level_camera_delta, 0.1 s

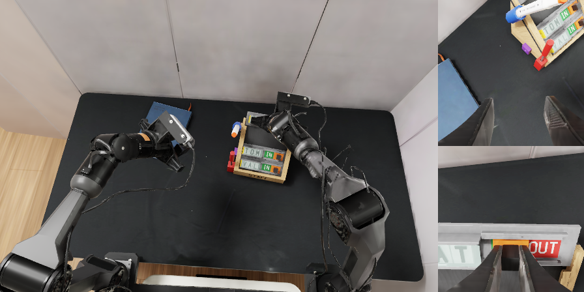R 189 851 465, 12 86 49, 98 -1 -21, 14. L -100 737 344, 50 77 41, 63 1 -78, 43. Camera 1012, 1 91 41, 100 -1 0

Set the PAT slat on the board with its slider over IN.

R497505497499499500486 L498503503500498500501
